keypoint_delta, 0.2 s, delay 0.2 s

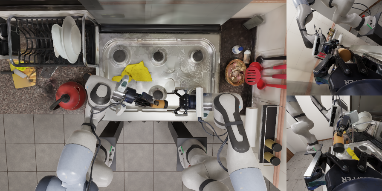R 118 1061 -155, -97 26 -4, 1 20 98, 82. L 57 1047 -165, 93 15 -34, -29 87 -40, 42. Camera 1372, 0 99 -11, 100 0 0

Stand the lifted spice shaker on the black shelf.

R501506499497502504503497514 L519508516515462521490531489
